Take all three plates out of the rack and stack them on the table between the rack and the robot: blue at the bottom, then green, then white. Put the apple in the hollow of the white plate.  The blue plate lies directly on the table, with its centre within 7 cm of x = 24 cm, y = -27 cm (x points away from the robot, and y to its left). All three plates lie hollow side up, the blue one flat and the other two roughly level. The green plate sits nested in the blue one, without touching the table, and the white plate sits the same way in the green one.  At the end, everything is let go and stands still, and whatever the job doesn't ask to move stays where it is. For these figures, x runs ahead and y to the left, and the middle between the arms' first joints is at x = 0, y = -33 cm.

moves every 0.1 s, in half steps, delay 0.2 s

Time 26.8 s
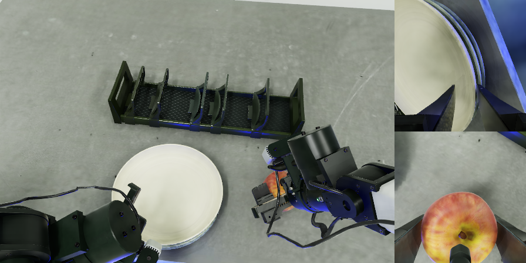C554 R536653321481588544591499541068 L474647301530584545454554429024

R474428500 L476450485498496502500
R455422498 L462432489498492502500
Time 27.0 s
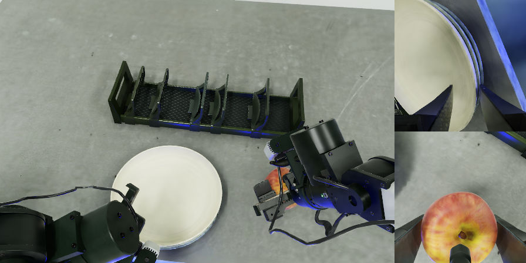C554 R536648321480588544591500542068 L474645300530585544453553430028

R419428500 L419442516500476502500
R395440501 L385462541499462504500
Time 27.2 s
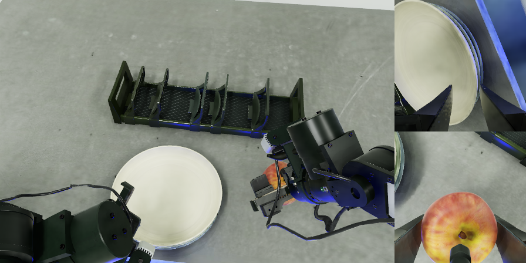C554 R533642320480588544591500542068 L473640299531585544454553429028

R379456501 L368474552499456506500
R377462504502506502490 L372474549499458506500
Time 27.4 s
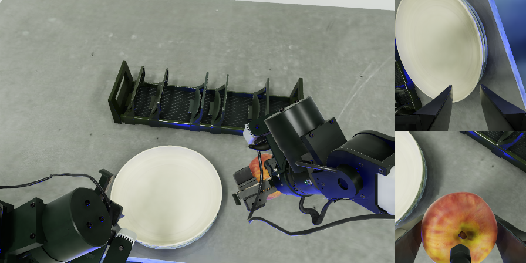C554 R524636320479588544590500544068 L465634301528584546461554425028

R376472506502506502490 L381474544497462505500
R374480506502506502490 L389472542496466503500
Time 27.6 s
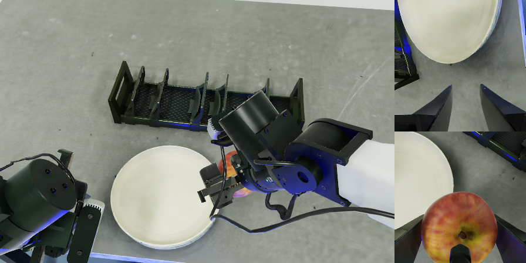C554 R512633320479588543590499544068 L452631308519584551474555420028

R394506505502506502490 L421480528496480503500
R414528504502506502490 L452486517498490502500
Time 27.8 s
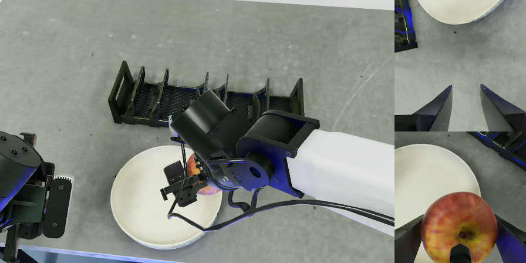C554 R499632320479588543590499544068 L440628313510584553487554417028

R455548509502506502490 L480494505
R479554511505506503490 L496498499
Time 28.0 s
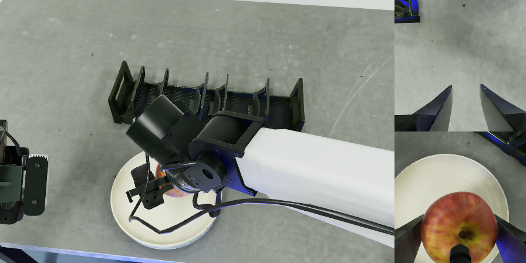C554 R489635319480588543590499544068 L433626316505584553493554416028

R496544513507506503490 L503500495
R497534510505504503490 L501500496
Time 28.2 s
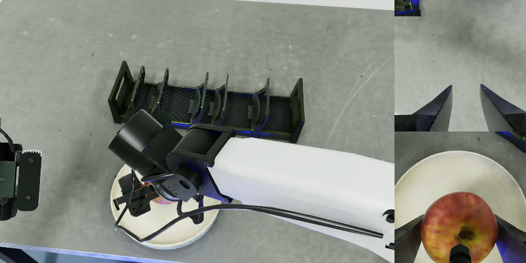C554 R485640319480588542590499543068 L431626316504585553494553416028

R496516511505502503490 L501500496
R496508511 L501500496
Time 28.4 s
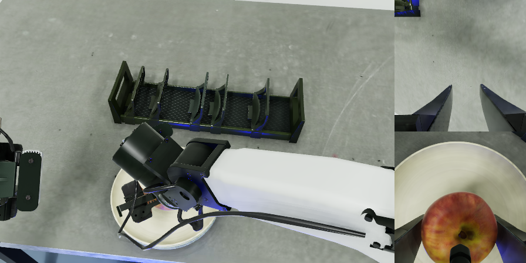C554 R485646319481588543590499543068 L431626316504585553493553416028

R499504508
R501502506
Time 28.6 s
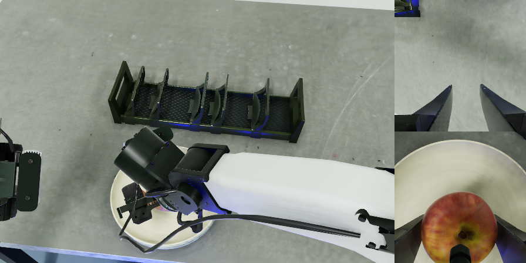C554 R485647320480588544591500542068 L431626316504585553493553416028

R503502506
R503504506
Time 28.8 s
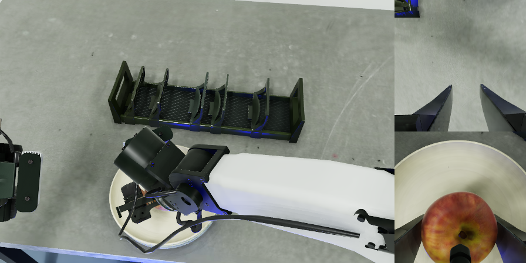C554 R485647320479587544591500542068 L432626316504585553493553415028

R503504506
R503502504
R503502504
R503502504
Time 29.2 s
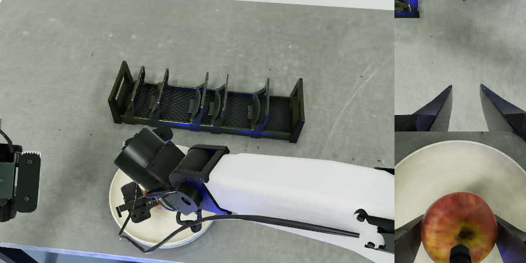C554 R484647320479587544591500542068 L432626316504585553493553415028

R503502504
R504502501
R504502501
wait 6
R502500500500502498521
R502502500500502498521
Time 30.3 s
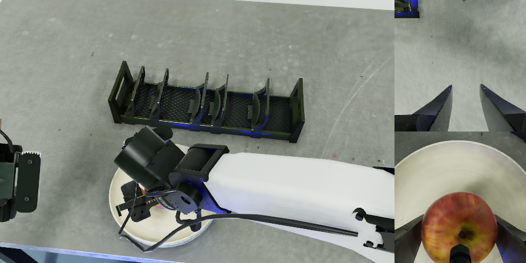C554 R484647320479587545591500542068 L432626316504585553493553415028

R502500500500500500517
R488486498501498508500
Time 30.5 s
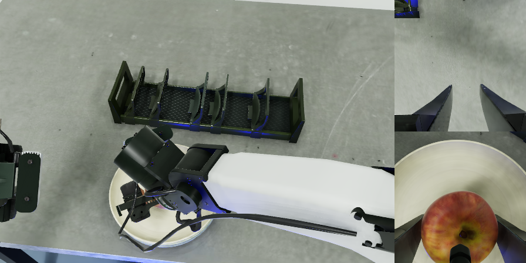C554 R486648321482588544591498541078 L432626316504585553493553415028

R484486498501498508500
R486490498501498506500
